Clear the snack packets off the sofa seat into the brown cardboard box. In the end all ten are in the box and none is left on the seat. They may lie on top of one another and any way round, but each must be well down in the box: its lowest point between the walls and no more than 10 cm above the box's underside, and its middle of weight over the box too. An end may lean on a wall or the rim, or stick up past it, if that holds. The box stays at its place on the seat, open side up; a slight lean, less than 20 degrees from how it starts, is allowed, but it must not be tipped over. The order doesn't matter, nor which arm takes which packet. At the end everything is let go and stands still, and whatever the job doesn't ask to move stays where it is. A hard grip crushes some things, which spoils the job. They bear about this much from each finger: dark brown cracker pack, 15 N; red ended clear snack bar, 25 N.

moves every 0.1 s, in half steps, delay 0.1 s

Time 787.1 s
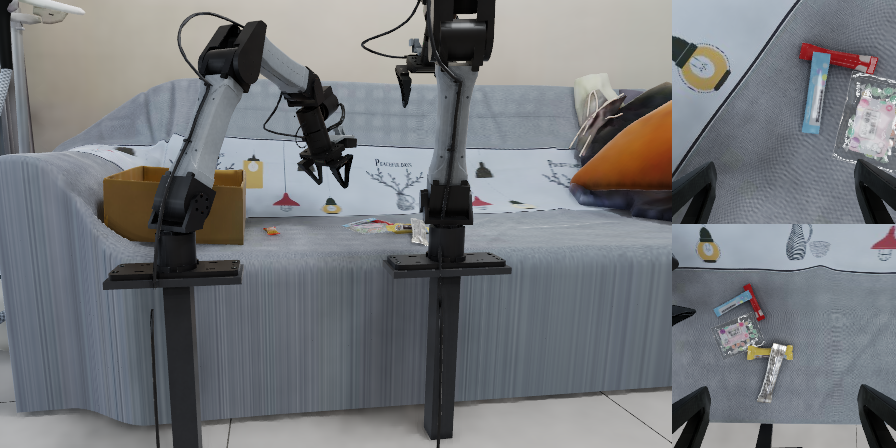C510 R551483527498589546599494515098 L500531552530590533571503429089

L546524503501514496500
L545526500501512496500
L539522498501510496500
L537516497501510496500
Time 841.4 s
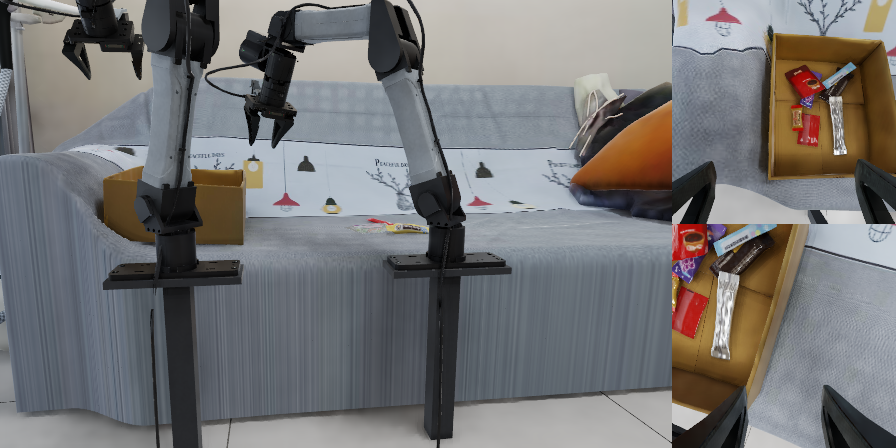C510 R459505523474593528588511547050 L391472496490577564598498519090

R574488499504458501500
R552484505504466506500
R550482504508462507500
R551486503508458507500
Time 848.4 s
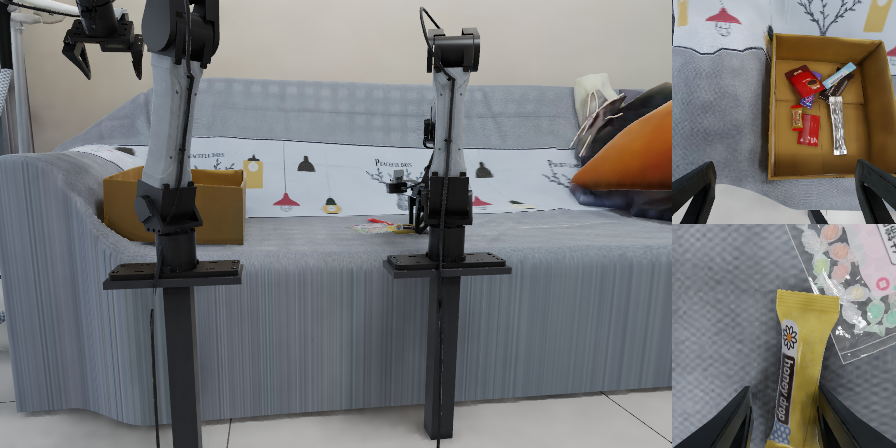C510 R545555525465594495487501599043 L391472496490577564598498519090

R498506523510502497500
R498504523510502497500
R498502521508502497500
R498502521508502497500
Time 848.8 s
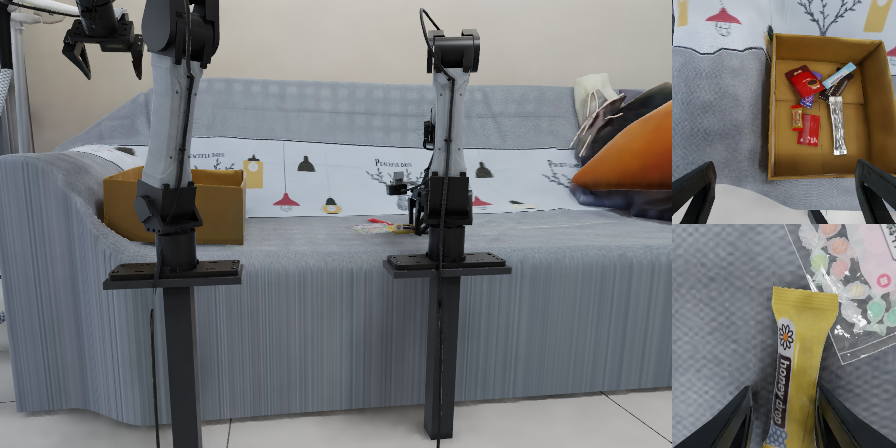C510 R545556526465594495487500599043 L391472496490577564598498519090

R497502518508502497500
R499502513505502498500
R502500507
R501500503
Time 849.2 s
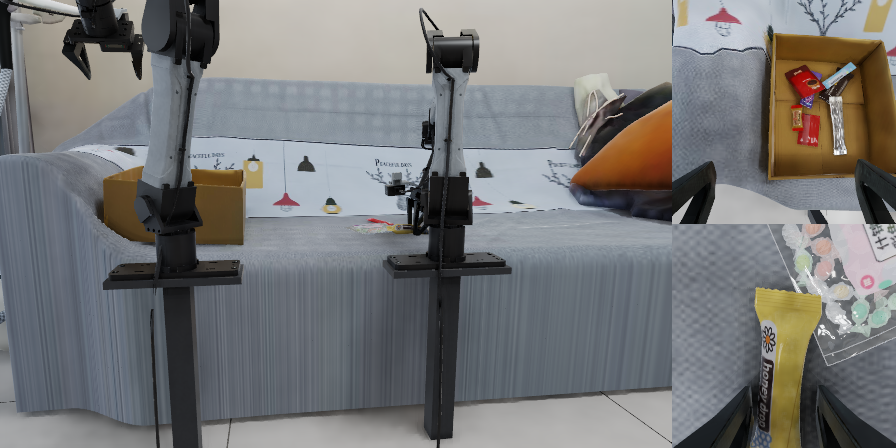C510 R545556528466594498488497599043 L391472496490577564598498519090

hold
R501500498500500500495
R501498498500500500495
R501500498500500500491
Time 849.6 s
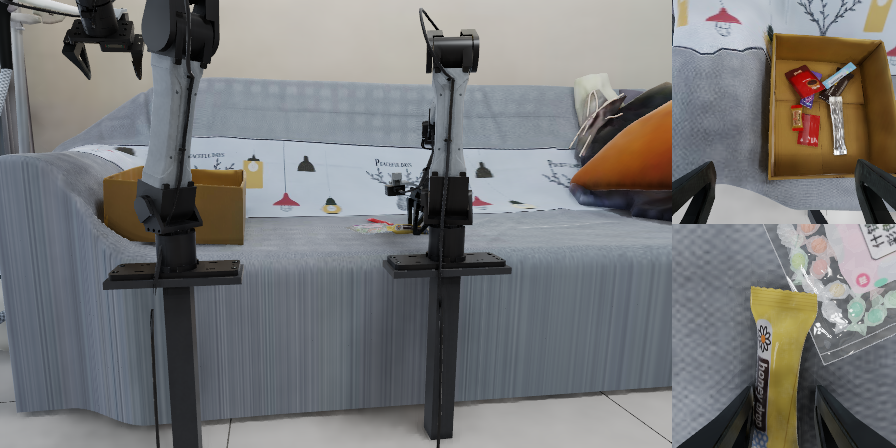C510 R545556529466594499489497599040 L391472496490577564598498519090

R501498498500500500491
R501500498498500499491
R501500498498500499491
R501500498498500499491
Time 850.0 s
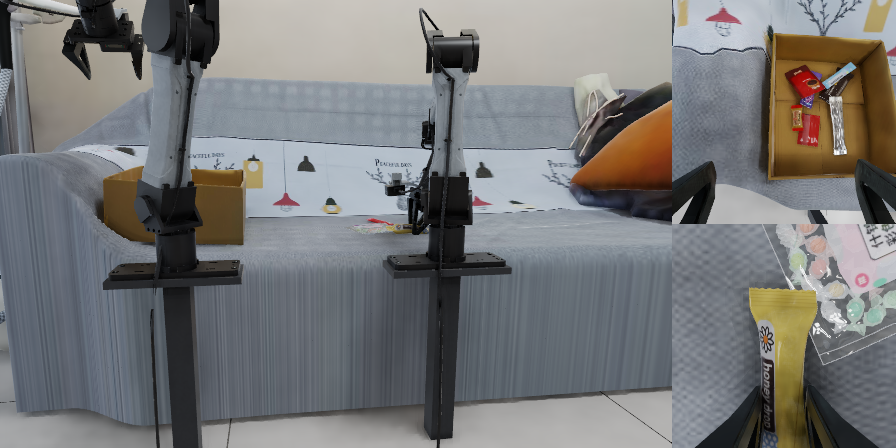C510 R545556529466594499489497599028 L391472496490577564598498519090

R501500498498500499491
R501500498498500499491
R501500498498500499495
R499484497498500499495
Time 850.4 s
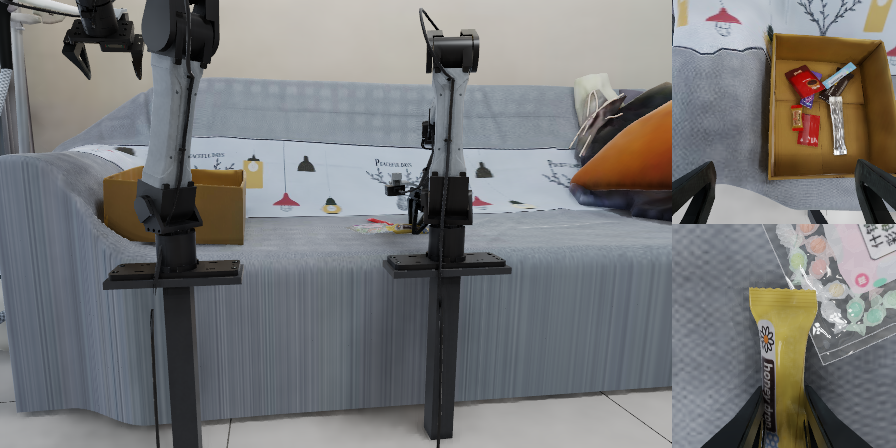C510 R545556529466594499489497599026 L391472496490577564598498519090

R495468496498500499495
R483440495500500500506
R470416499
R447390499
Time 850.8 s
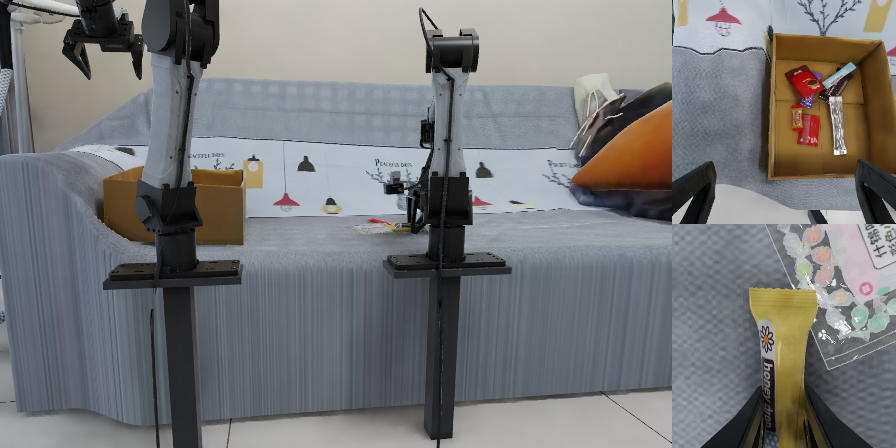C510 R543554528466594497488499599026 L391472496490577564598498519090

R429380496504504500500
R409382486501508503500
R400388482499512504500
R390396479498514506500
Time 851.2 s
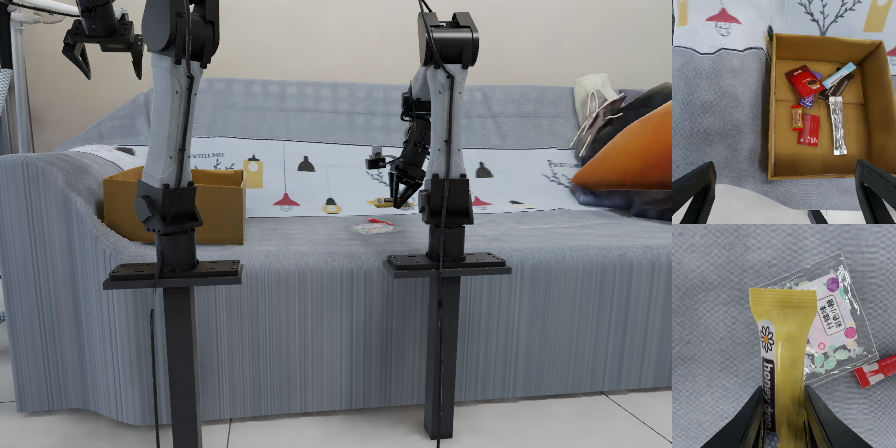C510 R531539528467594500486496599026 L391472496490577564598498519090

R385400481498516506500
R394414485499518508500
R408424488499518508500
R418432490502518507500
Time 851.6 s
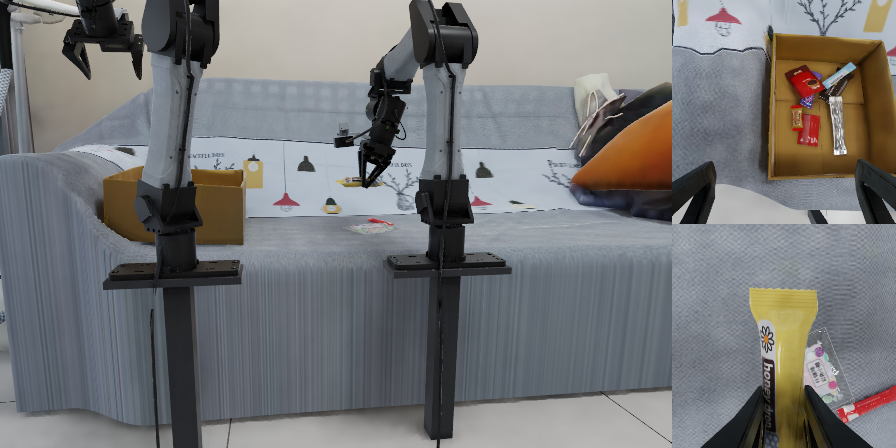C510 R513528526467594499488497599026 L391472496490577564598498519090

R442444495502514507500
R441446498503514508500
R436448499504514506500
R419444498506510507500
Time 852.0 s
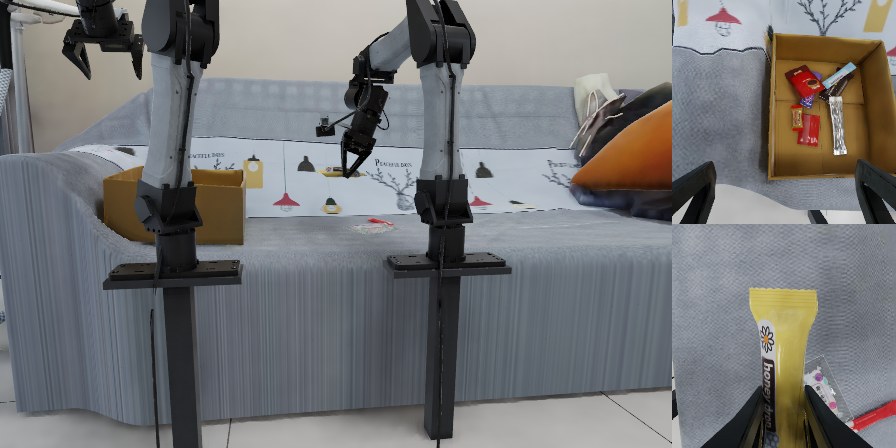C510 R503522524466594500493498600026 L391472496490577564598498519090

R435456501505508504500
R440466506503510503500
R437472508501512503500
R421468505503510503500
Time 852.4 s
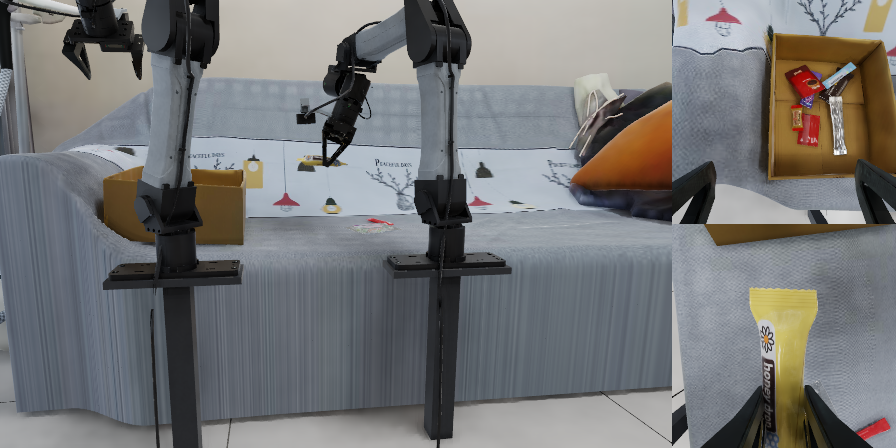C510 R491516522464593501495496600026 L391472496490577564598498519090

R436470505503510503500
R437472508505510504500
R432474508504512501500
R415472508506510502500
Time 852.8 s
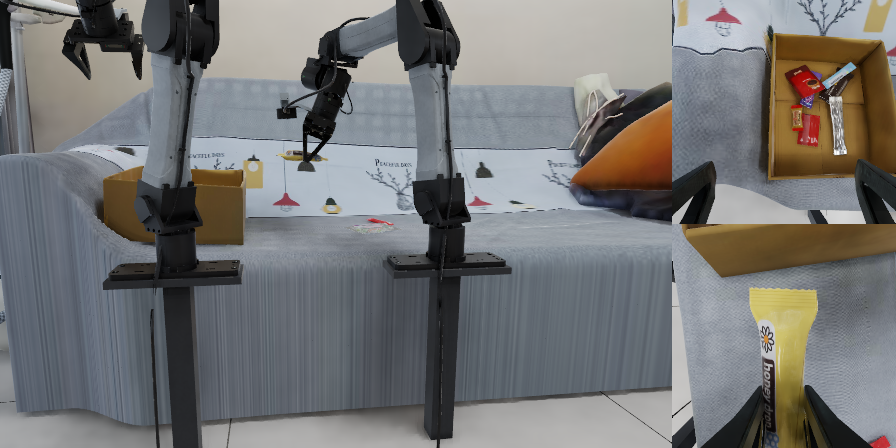C510 R481513521464593502497497600026 L391472496490577564598498519090

R432474508505508504500
R434478509505510504500
R432478510505512504500
R413478509507510505500
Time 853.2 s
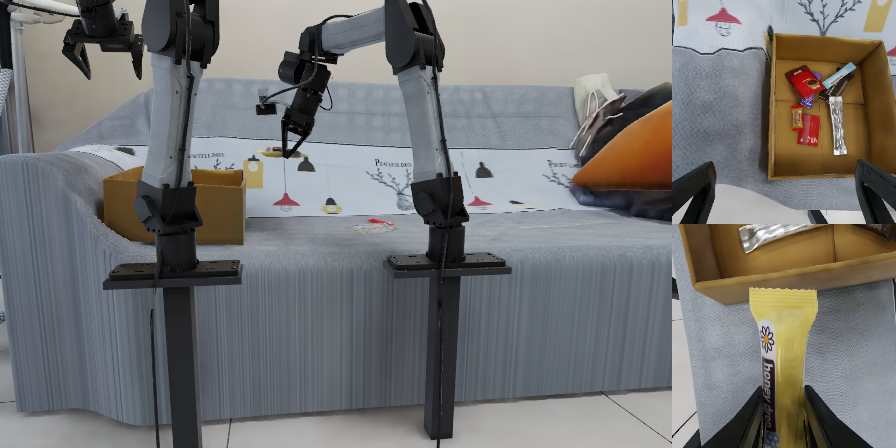C510 R470511520464593502499497600026 L391472496490577564598498519090

R429482507507508505500
R432488508505510504500
R427488510507510505500
R410488510507510505500
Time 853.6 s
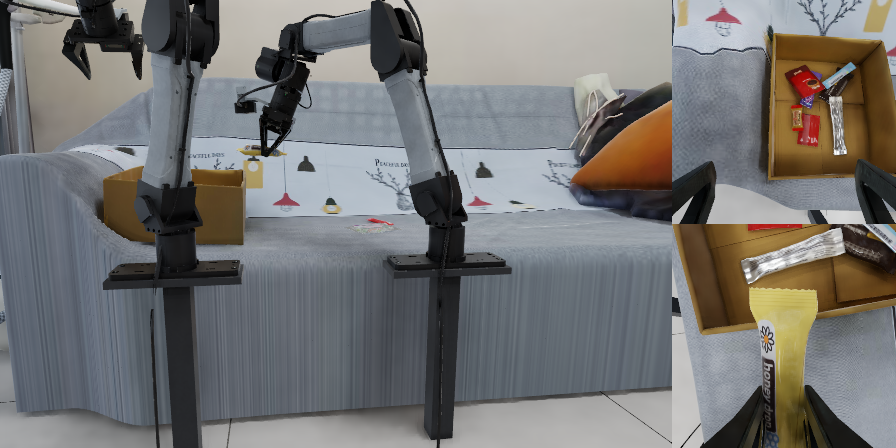C510 R458511519464593503501497600026 L391472496490577564598498519090

R428492508507508505500
R430498509507508505500
R430504509507510505500
R412504511508508507500
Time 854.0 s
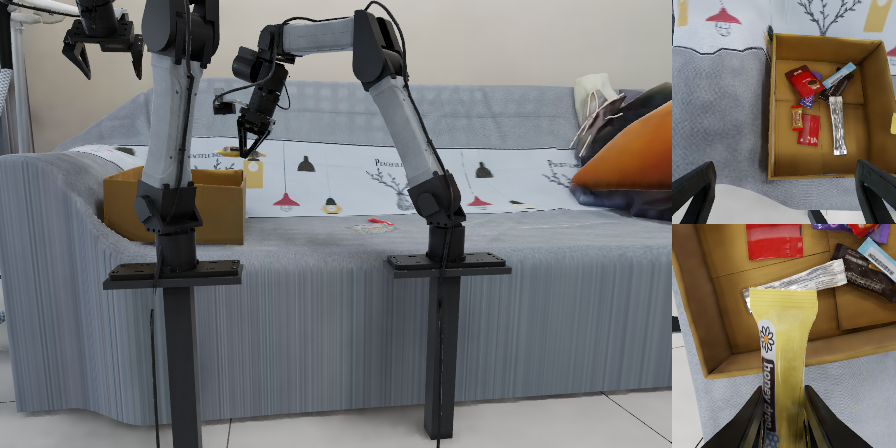C510 R447512518464593504503496600026 L391472496490577564598498519090

R428504508506506507500
R432514510506508507500
R434522511506508507500
R420530512508508507500
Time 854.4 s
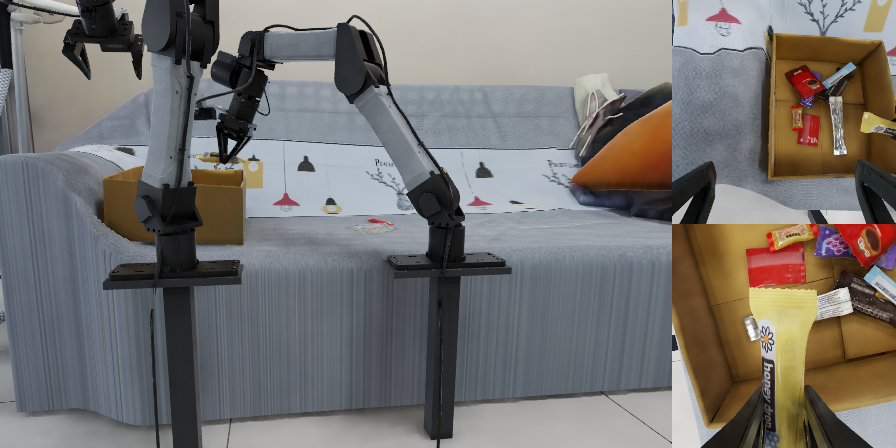C510 R437515517464593505505496600026 L391472496490577564598498519090

R431522512508506507500
R437532514507506509500
R440540517509508510500
R434546519512508513500
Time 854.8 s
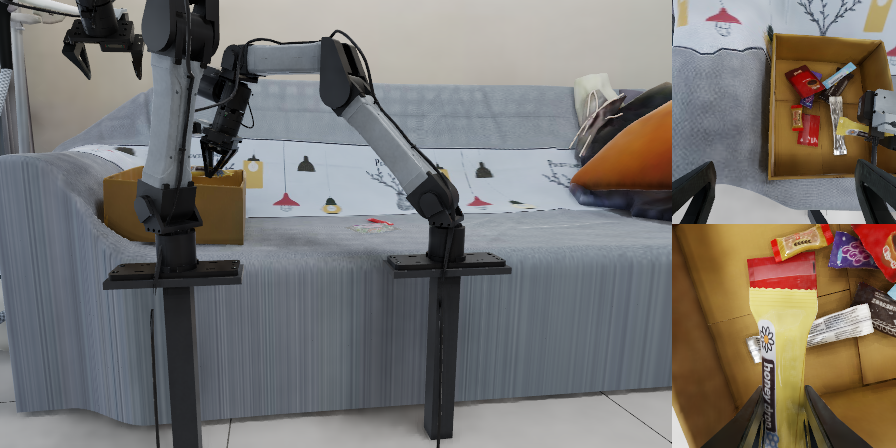C510 R429522515466594504506498600026 L391472496490577564598498519090

R439544519510506513500
R450550519508504512500
R457542522510504513500
R463538524510504513500
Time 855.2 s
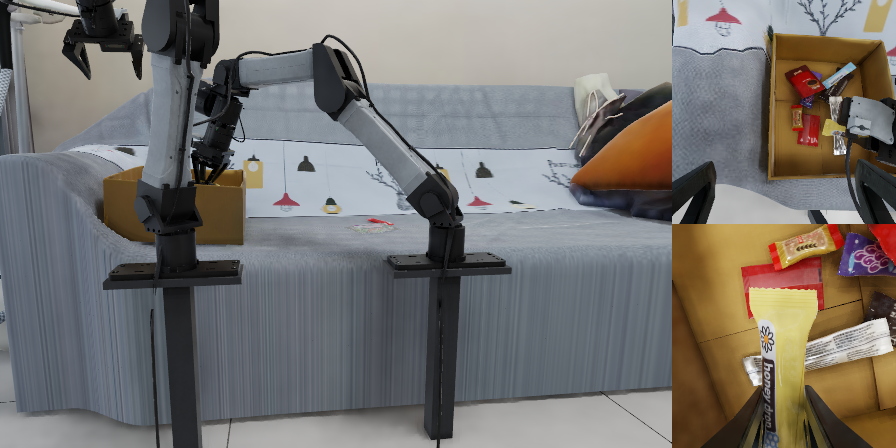C510 R425531514466594505508497600026 L391472496490577564598498519090

R463528524511502515500
R461518523511502515500
R462512520511502515500
R462506520511502515500
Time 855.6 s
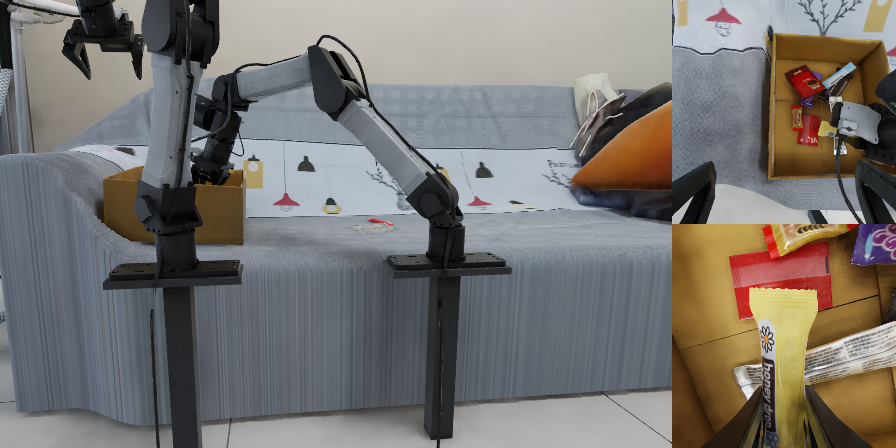C510 R424537515466594505509498600026 L391472496490577564598498519090

R467512517510500513500
R469512518510500513500
R469512518510500513500
R469508518508500512500
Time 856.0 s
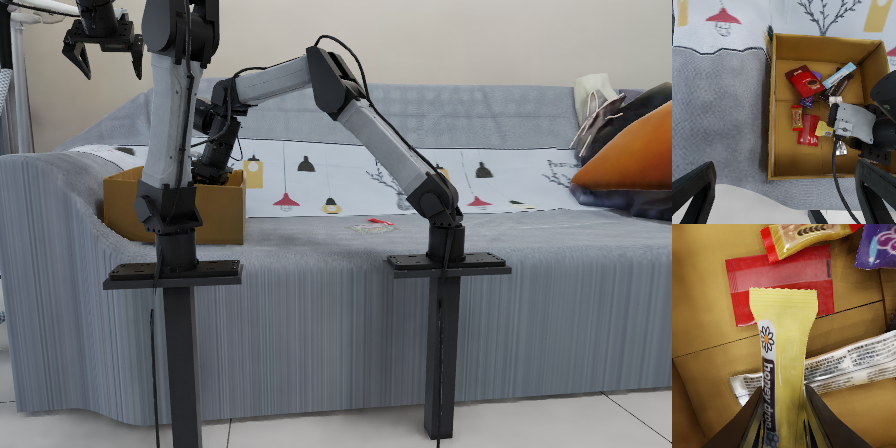C510 R423540515465594506509497600026 L391472496490577564598498519090

R471500519508500512500
R471498519508500512500
R472498517509500510500
R474498518509502510500
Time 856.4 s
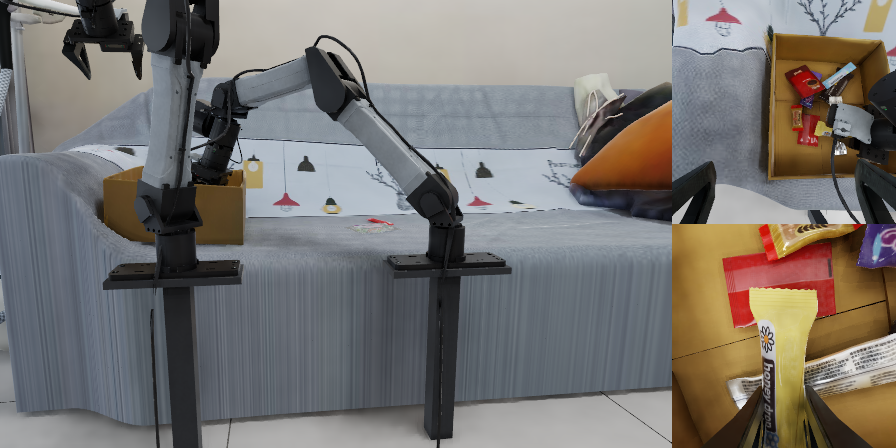C510 R423540515465593506509497600026 L391472496490577564598498519090

R474498518509502510500
R474496516509500510500
R480496512507500509500
R486494508504500506500
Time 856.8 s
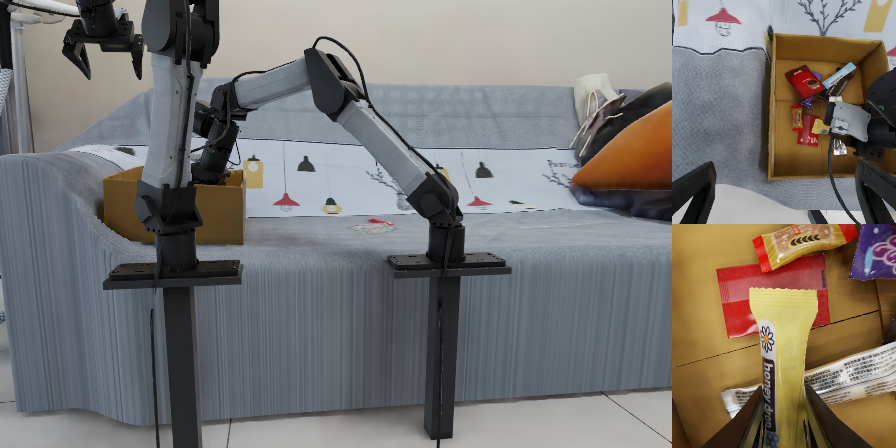C510 R421541516462592508509495599026 L391472496490577564598498519090

R494496504
hold
hold
hold
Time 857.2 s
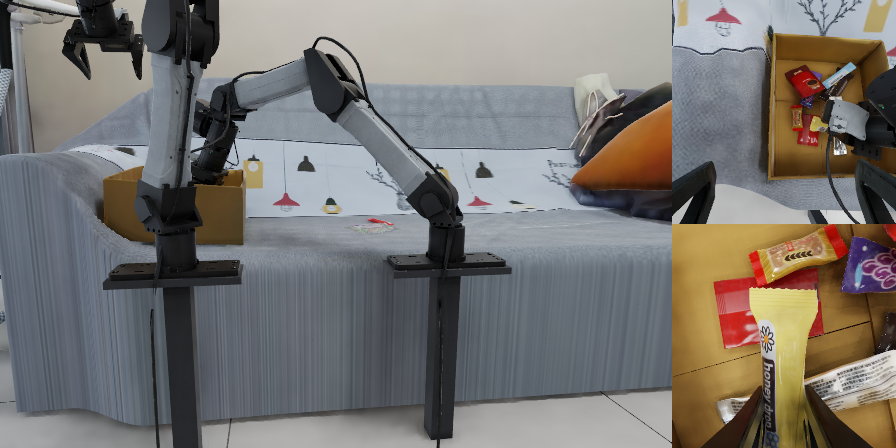C510 R419540517460591510510494599026 L391472496490577564598498519090

R501500498500500500524
R501500498500500500524
R501500498500500500515
hold
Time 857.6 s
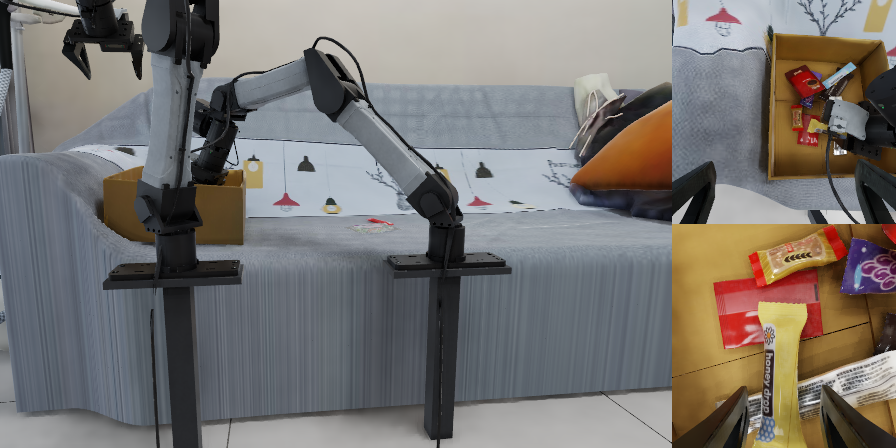C510 R419540517460591510510494599049 L391472496490577564598498519090

hold
hold
hold
hold
R502482501
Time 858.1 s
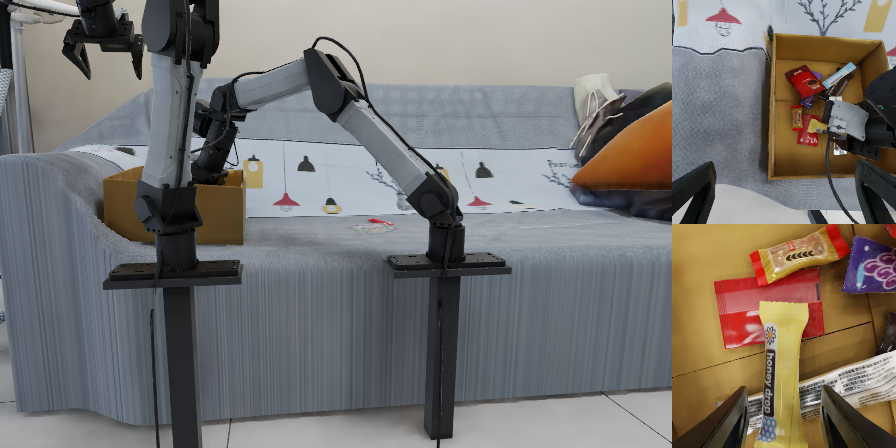C510 R419540517460591510510494599049 L391472496490577564598498519090

R502464501
R506438502500508500500
R510418502500514500500
R525410501497528497500
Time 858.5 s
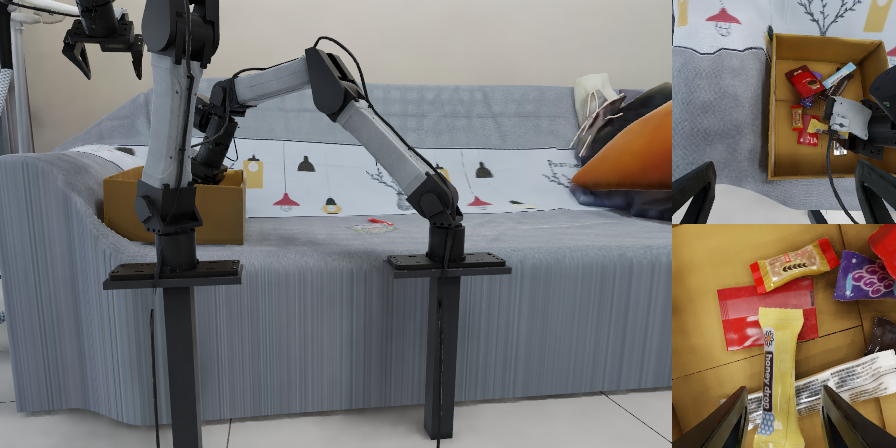C510 R418536518459590511511493599049 L391472496490577564598498519090

R539412498494538493500
R556412500492548493500
R566410502493554495500
R580412503493558495500
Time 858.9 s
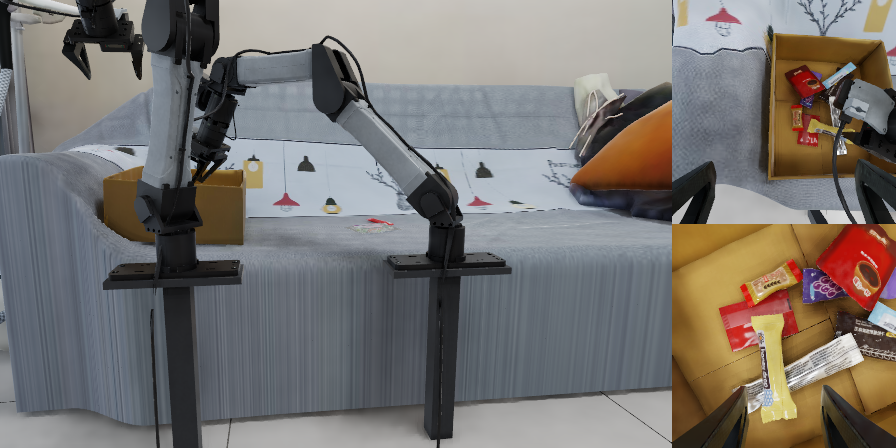C510 R421526519462591517527494596049 L391472496490577564598498519090

R586400506496560500500
R591396508499560504500
R599408511499560504500
R603430517497562501500
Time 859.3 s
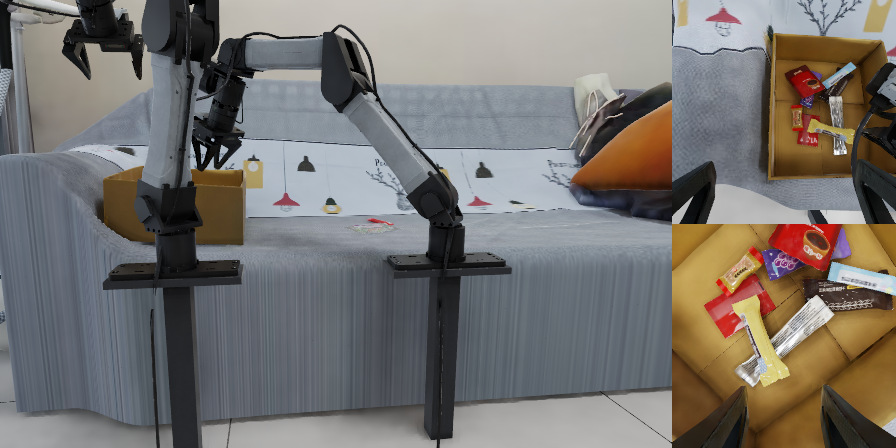C510 R430517519468592524552496586049 L391472496490577564598498519090

R602446518498562499500
R605458524498564499500
R606460524498564499500
R605460522500564500500
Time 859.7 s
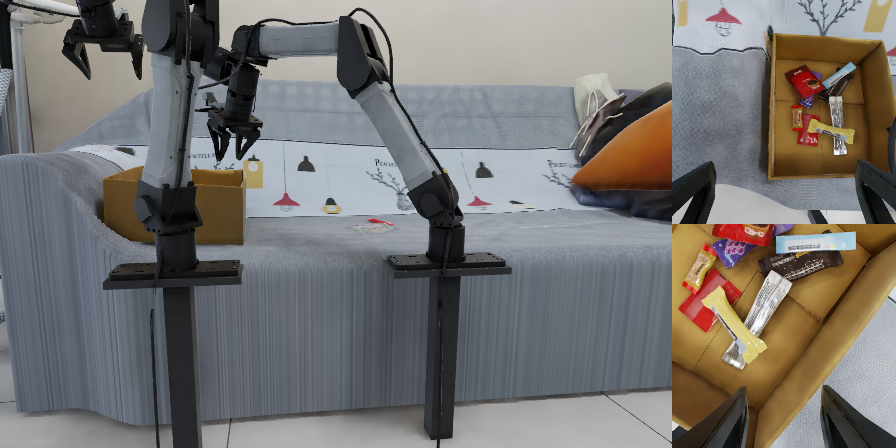C510 R441513520476593530573497568049 L391472496490577564598498519090

R605460522501564503500
R606466520502562501500
R607470518500562500500
R602474518502562501500
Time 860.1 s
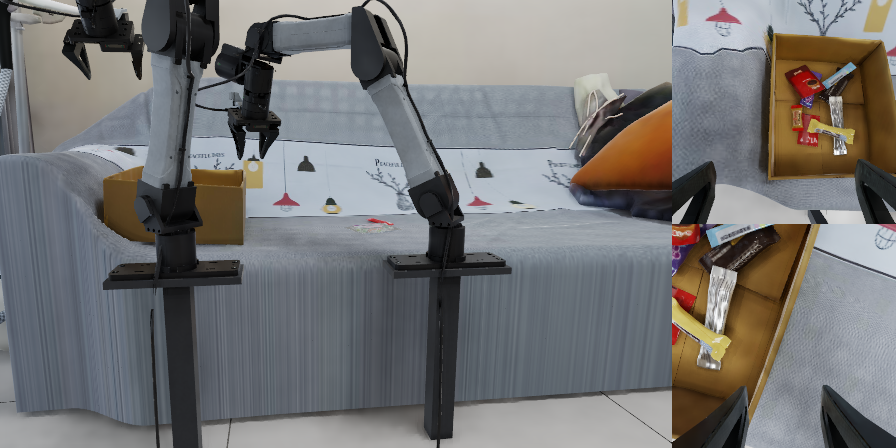C510 R453512523486593534589497545049 L391472496490577564598498519090

R603478517500564500500
R604482515500564500500
R604482515502564501500
R607486512501562498500
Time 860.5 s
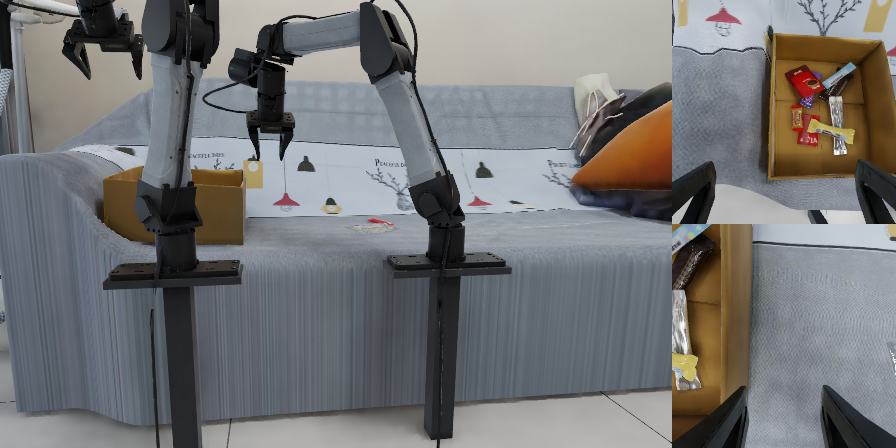C510 R464514525495593536598498518049 L391472496490577564598498519090

R607486512501562498500
R607488512501562498500
R608492510501562498500
R607496507501562498500
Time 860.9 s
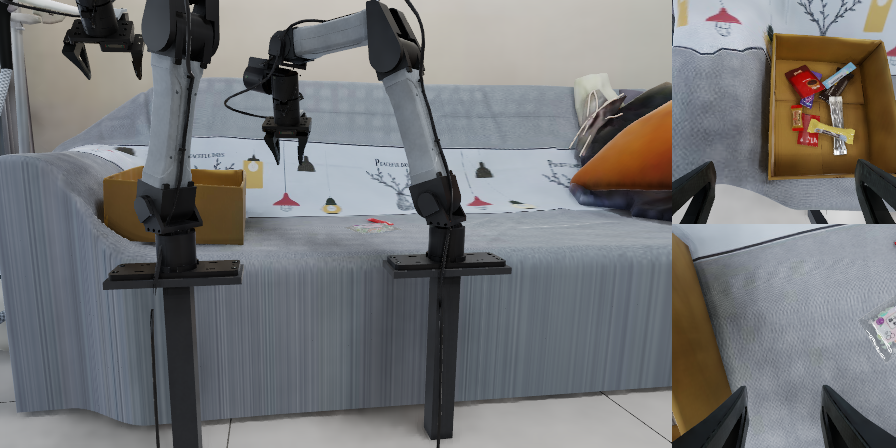C510 R475516528505594534599499490049 L391472496490577564598498519090

R606496505501562496500
R606498505501560496500
R606500503500560496500
R608504504500560496500
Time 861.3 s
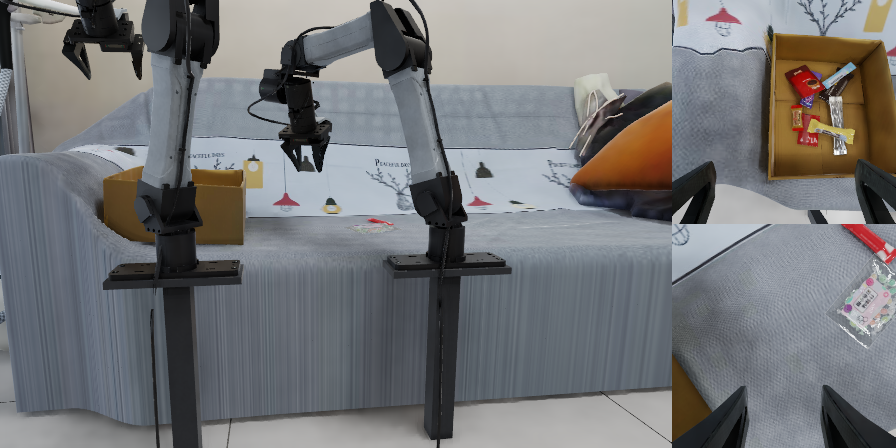C510 R487521529514594530592499462049 L391472496490577564598498519090

R606506503500560496500
R607512501500560496500
R604514502501560496500
R599518504503558497500
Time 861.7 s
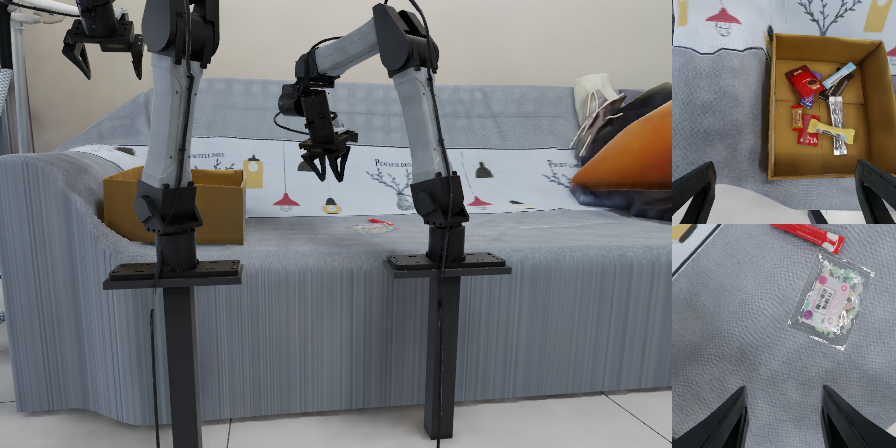C510 R500527531523595522578495437049 L391472496490577564598498519090

R590516507504552500500
R571508506506542500500
R556506505506530500500
R542504503506520500500
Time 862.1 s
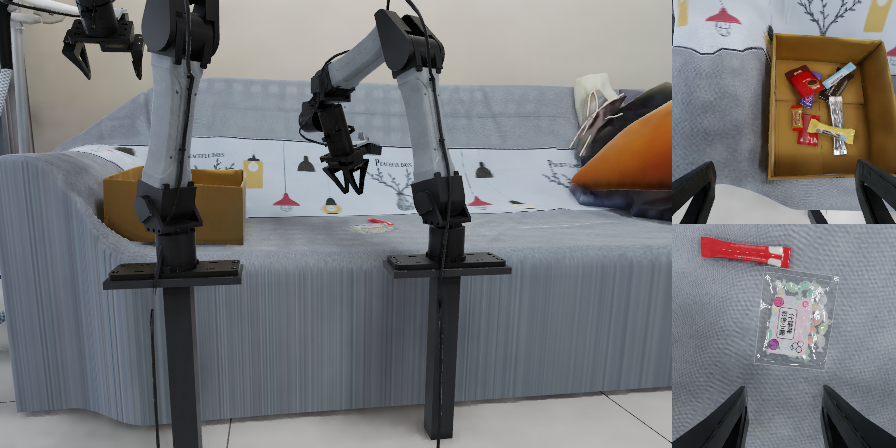C510 R511534532529595514560494420049 L391472496490577564598498519090

R538506502504514500500
R536502501504512500500
R532498502505510498500
R529494498505508498500
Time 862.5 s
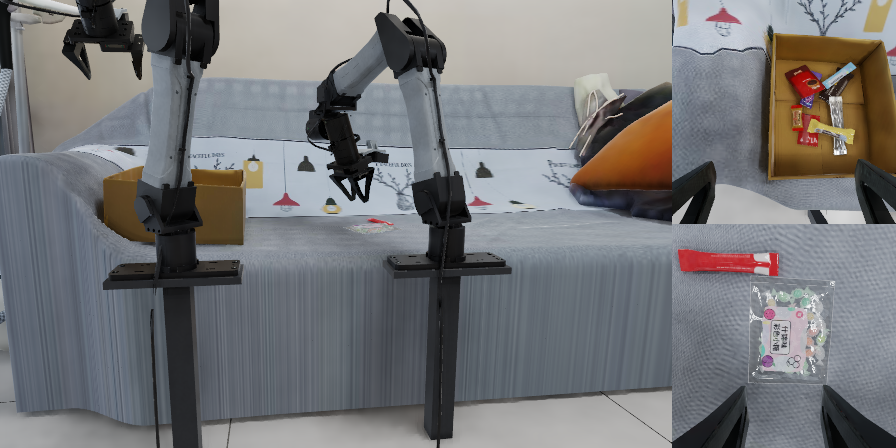C510 R514538532529595513555494417049 L391472496490577564598498519090

R529492498505508498500
R530492499503508497500
R532490500503508497500
R530488499503506497500
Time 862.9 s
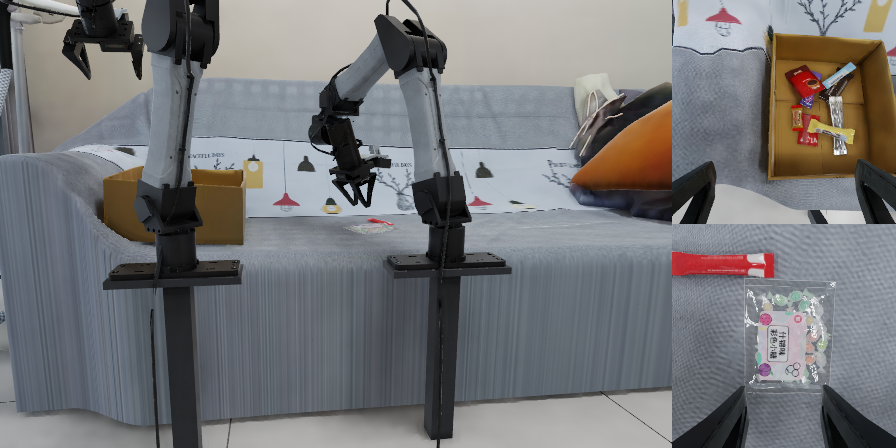C510 R516541533529595513553495415049 L391472496490577564598498519090

R527486498501506496500
R523482496
R521478495
R521478495
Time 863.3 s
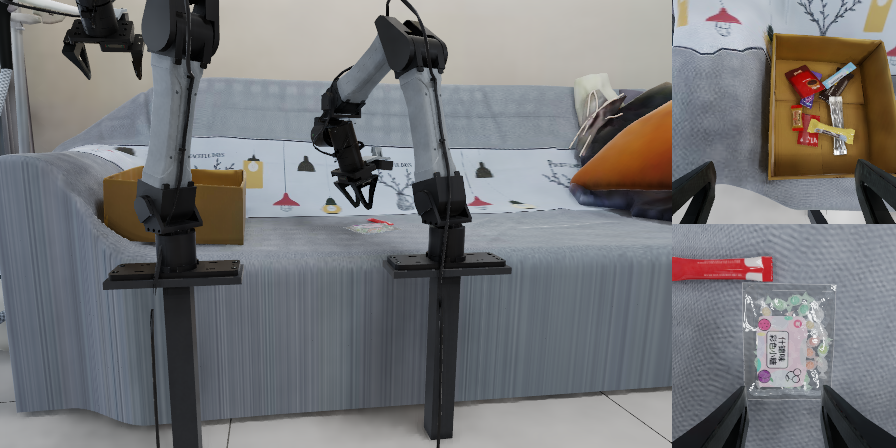C510 R517542533529595513552496415049 L391472496490577564598498519090

R521478495
R521478495
R519480495
R516482493
R512488492
R510494491
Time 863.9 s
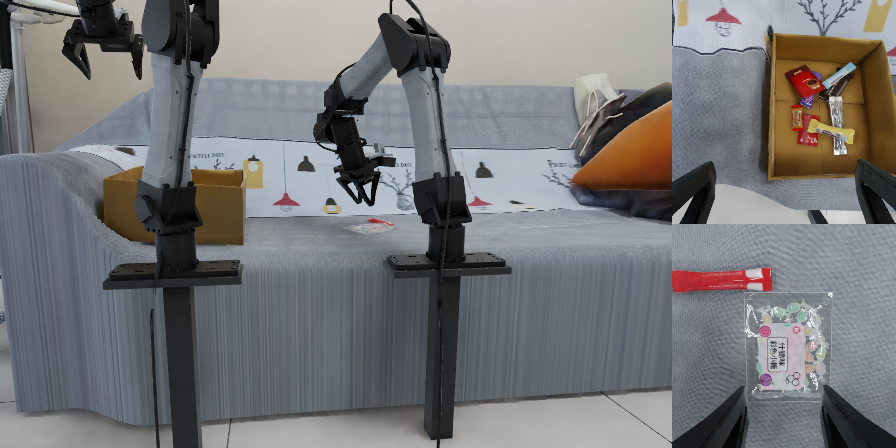C510 R518540533529595514551497414049 L391472496490577564598498519090

R507498494
hold
hold
hold
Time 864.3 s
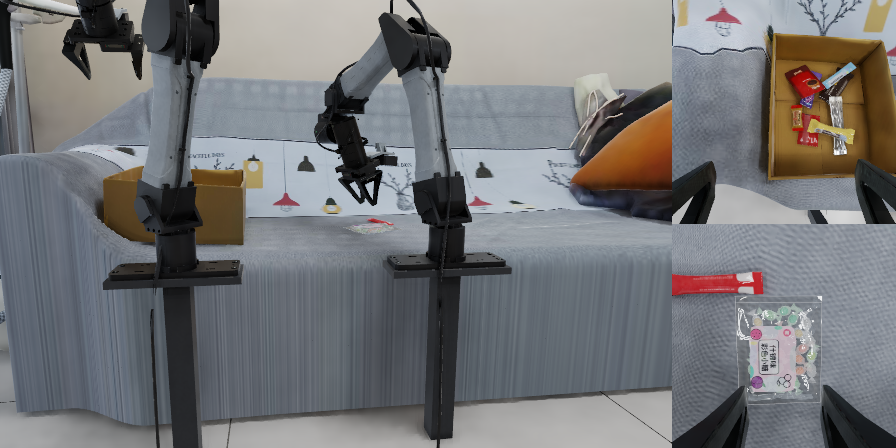C510 R519540532531594512550495414049 L391472496490577564598498519090

R497498503
R497498503
R497498503
R497500503
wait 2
R505514510501500503540
R514530518501502503540
R516548519501502503530
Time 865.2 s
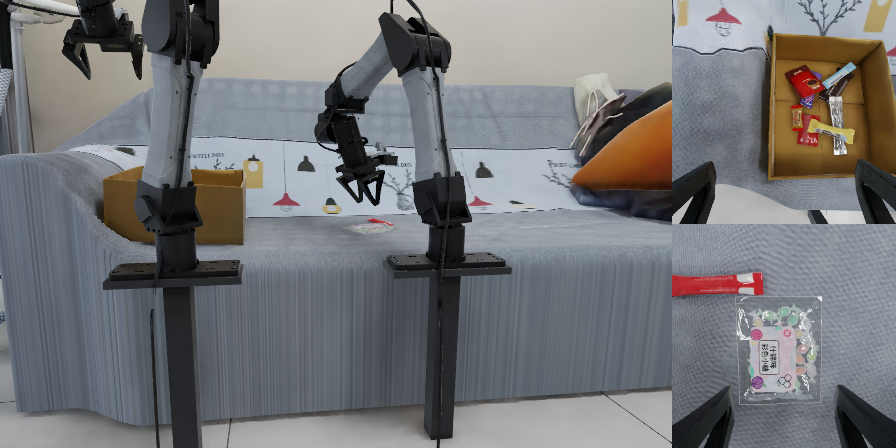C510 R520539533531594512550495413078 L391472496490577564598498519090

R511564517499500502510
R501576509498496499505
R495576507498494499500
R494574504496494499500
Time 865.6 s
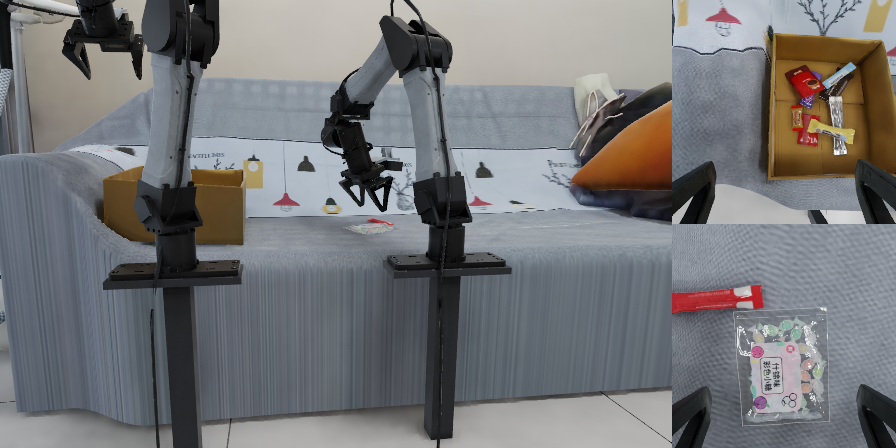C510 R522544534530594513547497412097 L391472496490577564598498519090

R496560505496494499500
R494554504498494499500
R497552503496494499500
R498556499494494498500
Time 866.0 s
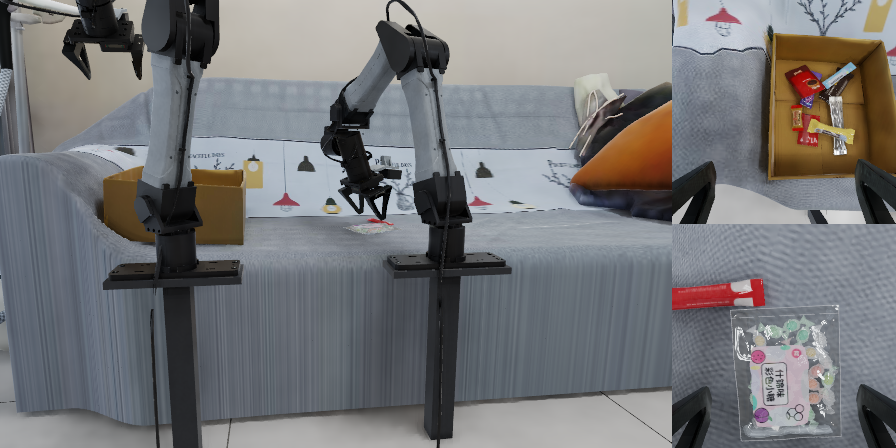C510 R522548535530594514547498412097 L391472496490577564598498519090

R499556497494494498500
R500558496494494498500
R500556496494494498500
R499550497494494498500
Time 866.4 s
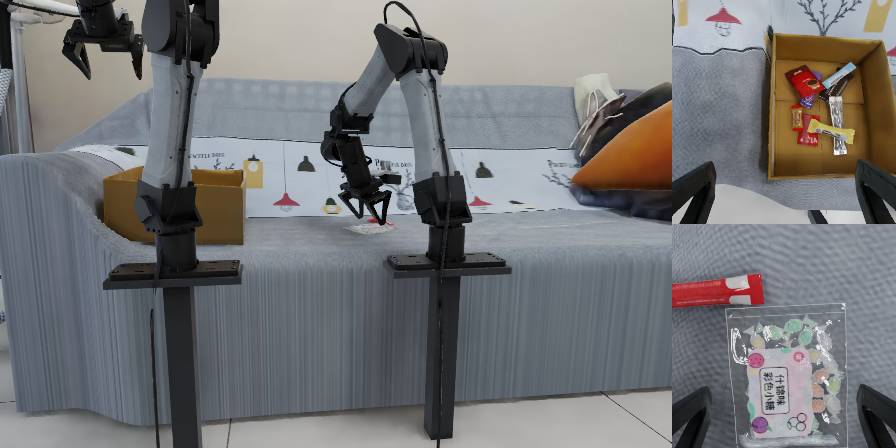C510 R522551535530594514547498412097 L391472496490577564598498519090

R499544497494494498500
R500540496494494498500
R500538494494494498500
R501538492493494497500
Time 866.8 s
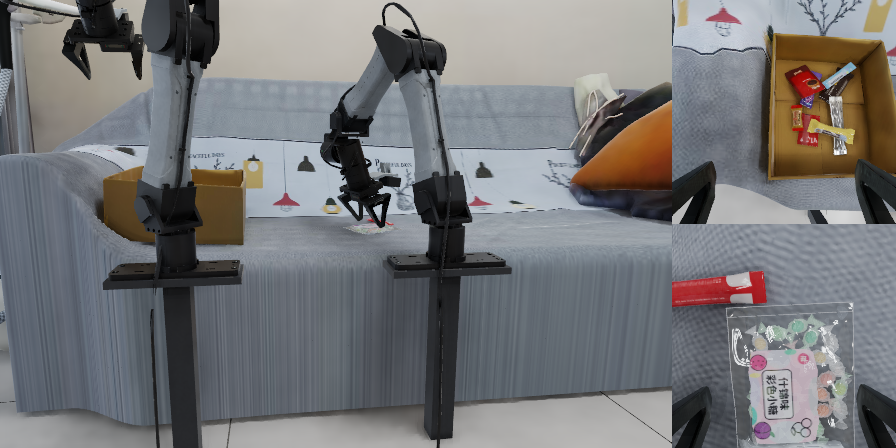C510 R521552536529594515547499412097 L391472496490577564598498519090

R500532494494494498500
R499518497
R497506501
R498504499
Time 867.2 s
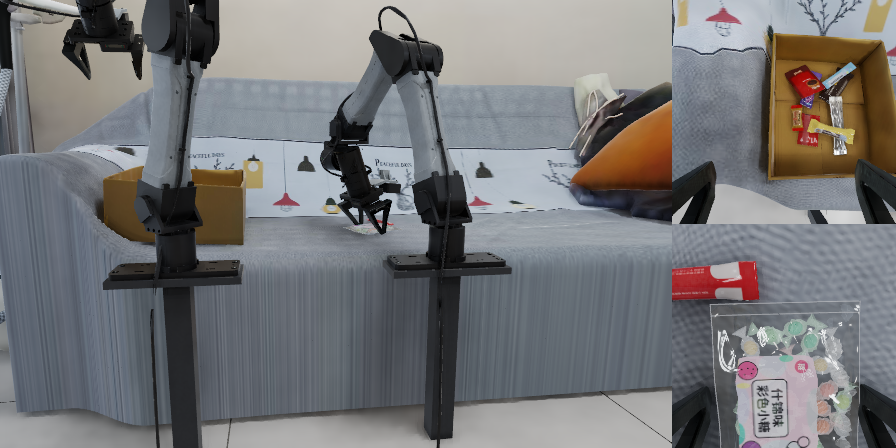C510 R522556535531594513549496413097 L391472496490577564598498519090

R499504497
R500502496497500501495
R500500496497500501495
R500500494497500501491
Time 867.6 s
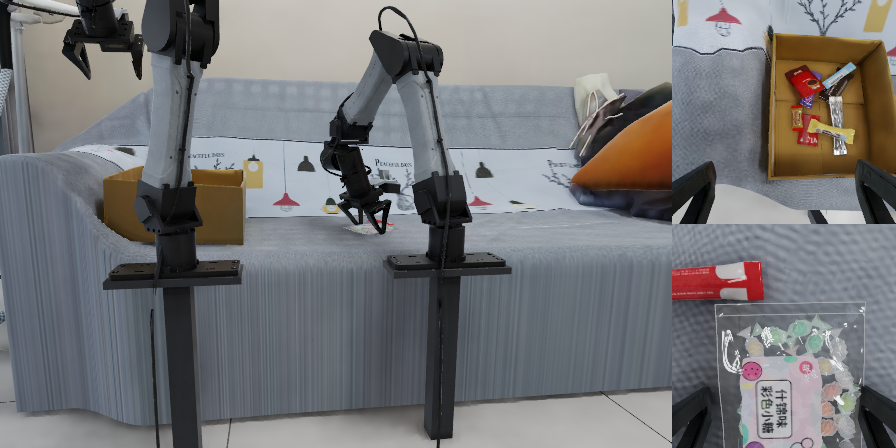C510 R522556536530594514549497413094 L391472496490577564598498519090

R500500494497502501491
R500502494496502500491
R500502494497502501491
R500502494496502500491
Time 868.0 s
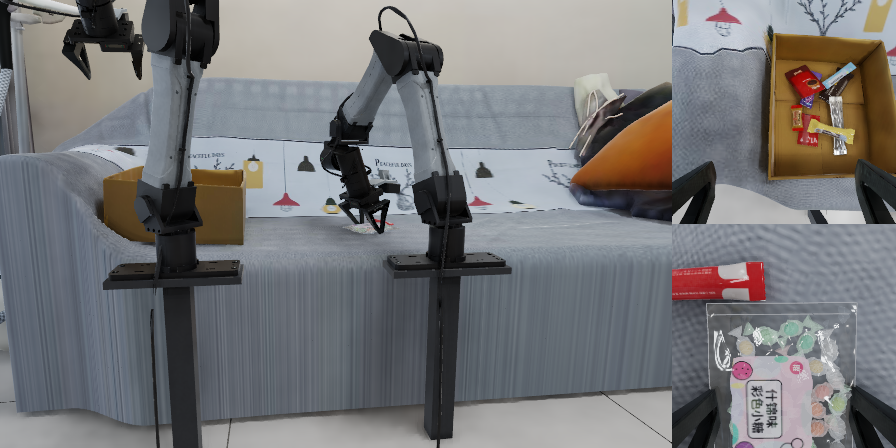C510 R522556536530594514550497413083 L391472496490577564598498519090

R500502494496502500491
R500502494497502501491
R500500494497502501495
R500502494497502501495
